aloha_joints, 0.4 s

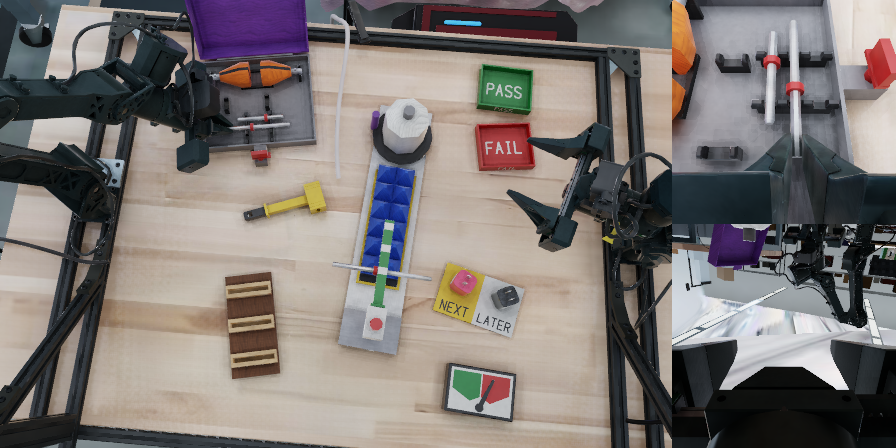R joints 0 1 0 4 19 -5, 56 -224 193, 32 95 3, -94 32 -8, 80. L joints 56 73 18 -4 29 38, 158 253 25, 11 -66 -75, -99 -17 0, 6. Camera -258 27 964, 26 2 -97, 8 -100 0
[0.978, 1.267, 0.315, -0.070, 0.498, 0.666, 0.08, 0.002, 0.026, 0.002, 0.062, 0.335, -0.093, 1.00]

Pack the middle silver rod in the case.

[0.980, 1.194, 0.357, -0.182, 0.499, 0.670, 0.27, 0.002, 0.026, 0.002, 0.062, 0.335, -0.093, 1.00]
